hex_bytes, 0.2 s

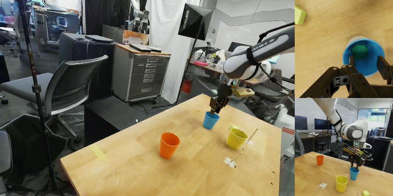R 444 342 670, -1 100 -1, -89 -1 -46, 42. Camera 452, 8 44 89, 98 -19 0

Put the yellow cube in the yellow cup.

83A7CA7B68067FA8070E7
